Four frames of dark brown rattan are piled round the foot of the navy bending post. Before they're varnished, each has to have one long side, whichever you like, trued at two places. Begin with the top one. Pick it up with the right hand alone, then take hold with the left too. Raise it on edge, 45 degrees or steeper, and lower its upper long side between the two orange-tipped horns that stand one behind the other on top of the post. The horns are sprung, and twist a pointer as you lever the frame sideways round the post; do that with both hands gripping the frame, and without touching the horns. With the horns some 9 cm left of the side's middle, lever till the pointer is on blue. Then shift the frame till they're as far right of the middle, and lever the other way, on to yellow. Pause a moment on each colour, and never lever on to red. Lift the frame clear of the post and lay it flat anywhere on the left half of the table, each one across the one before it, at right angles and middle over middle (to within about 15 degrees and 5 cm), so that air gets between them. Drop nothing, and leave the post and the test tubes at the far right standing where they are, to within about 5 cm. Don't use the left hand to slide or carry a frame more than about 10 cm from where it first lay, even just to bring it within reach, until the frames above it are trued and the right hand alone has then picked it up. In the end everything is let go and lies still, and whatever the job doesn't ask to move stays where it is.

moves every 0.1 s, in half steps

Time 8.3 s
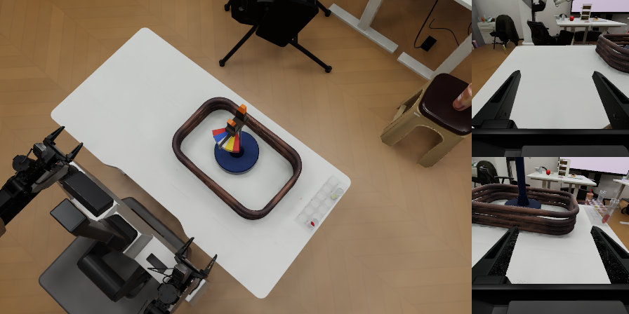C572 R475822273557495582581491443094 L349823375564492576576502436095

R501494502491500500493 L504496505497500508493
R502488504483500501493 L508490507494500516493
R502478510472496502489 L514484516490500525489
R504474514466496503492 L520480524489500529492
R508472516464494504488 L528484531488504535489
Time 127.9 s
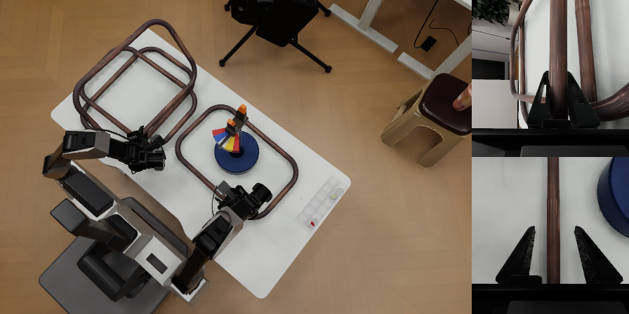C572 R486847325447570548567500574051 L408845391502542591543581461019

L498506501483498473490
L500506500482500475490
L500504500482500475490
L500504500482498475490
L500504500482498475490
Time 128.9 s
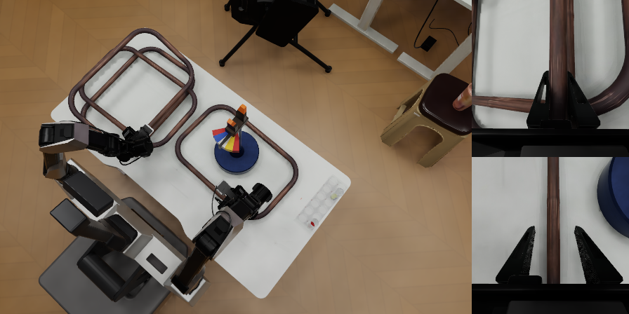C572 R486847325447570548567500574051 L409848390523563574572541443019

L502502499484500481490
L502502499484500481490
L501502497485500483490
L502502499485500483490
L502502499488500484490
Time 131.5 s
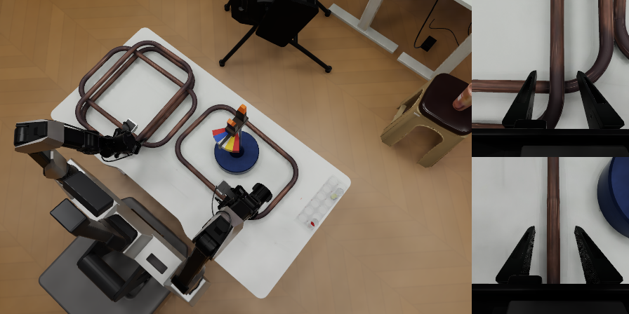C572 R486847325447570548567500574051 L406842383539569561579508440052

L495484485
L499492494
hold
hold
R488516512 L510492493505508502500
R475534523 L519484489511516504500
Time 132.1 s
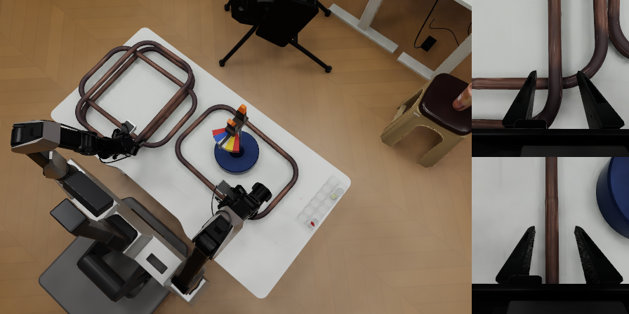C572 R486849327448570548568500574051 L406840381541568561577510437052

R463546529 L532474483513526505500
R459550530 L539468479516530506500
R464544526 L545464479515532504500
R468538522 L544462477516534506500
R484522512500500500460 L544464477516534506500
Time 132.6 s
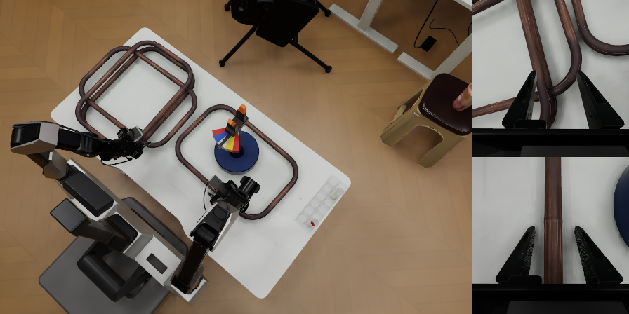C572 R478858333447570548567500574045 L415832377553563557556525421052

R493508503500500500460 L546466476516534506500
R497504499497500499462 L544470477516532506500
R499504498497500499479 L544472477515532504500
R500504500497500499482 L545478474516534506500
R500504500497500499482 L544480475516534506500
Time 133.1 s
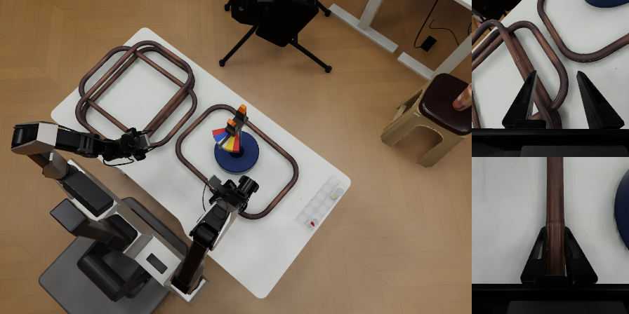C572 R478859334447570548567500574019 L425825372565558549529540413052

R500504500497500499482 L544482475517534508500
R500504500 L544484477517534508500
R500504500 L544486477516534506500
R500504500 L544488477516532506500
L544490477516532506500
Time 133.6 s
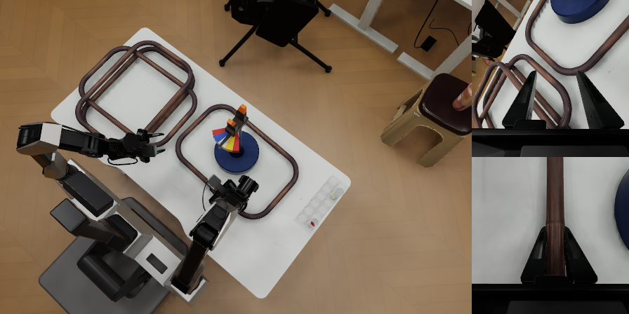C572 R478859334447570548567500574019 L435820367574556536500555416052

L544492475517534508500
L544494475517534508500
L544494477515532508500
L543496478515532508500
L538498482514530507500
